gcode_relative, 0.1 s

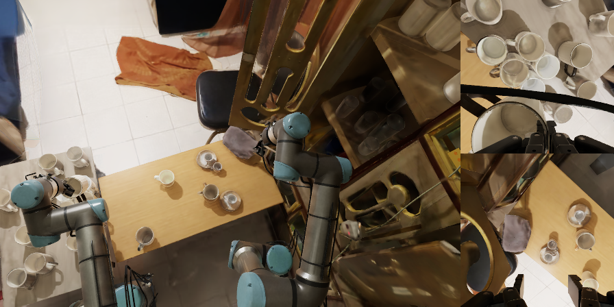R 418 -279 480, 29 8 -96, -72 68 -16, 55. L 460 458 335, 41 -1 -91, 58 78 25, 7. Camera -3 83 1512, 35 -21 -91, -25 -96 13

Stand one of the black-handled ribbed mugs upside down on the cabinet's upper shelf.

T1 G91 G1 X2.3 Y7.4 Z2.5 A-0.8 B0.6 C3.1 S47.2
T2 G91 G1 X3.3 Y-18.2 Z1.9 A-4.1 B-2.0 C3.4 S0.1
